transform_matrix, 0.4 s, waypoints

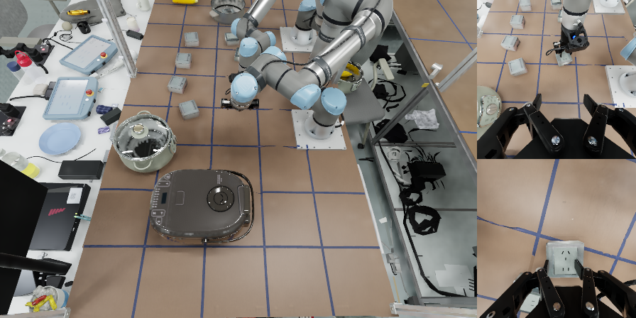R 388 198 53, 0 0 -100, 96 29 0, 60. L 426 452 256, 0 -50 -87, -100 -1 0, 88. Camera 469 1124 1033, -4 -48 -87, -100 0 5
right matrix: -0.287 0.958 -0.004 0.388 0.958 0.287 -0.004 0.198 -0.002 -0.005 -1.000 0.053; gripper: 0.060
left matrix: 0.008 -1.000 0.001 0.426 -0.868 -0.008 -0.497 0.452 0.497 0.004 -0.868 0.256; gripper: 0.088

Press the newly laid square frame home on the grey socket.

right matrix: -0.283 0.959 -0.003 0.395 0.959 0.283 -0.003 0.201 -0.002 -0.004 -1.000 0.052; gripper: 0.061
left matrix: 0.010 -1.000 0.001 0.426 -0.868 -0.009 -0.497 0.452 0.497 0.004 -0.868 0.256
